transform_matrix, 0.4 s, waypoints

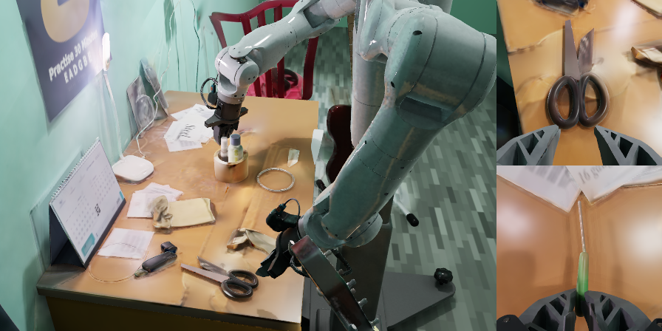R 398 -179 48, 21 -10 -97, -63 -77 -6, 8. L 212 353 84, 57 -24 -79, -39 -92 0, 26. Camera 132 1123 831, 12 -83 -55, -99 -14 0
right matrix: 0.745 -0.633 0.211 0.398 -0.628 -0.772 -0.100 -0.179 0.226 -0.058 -0.972 0.048; gripper: 0.008
left matrix: 0.727 -0.387 0.567 0.212 -0.307 -0.922 -0.236 0.353 0.614 -0.003 -0.789 0.084; gripper: 0.026

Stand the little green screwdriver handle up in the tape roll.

right matrix: 0.463 -0.804 0.372 0.384 -0.886 -0.430 0.174 -0.172 0.020 -0.410 -0.912 0.107; gripper: 0.000
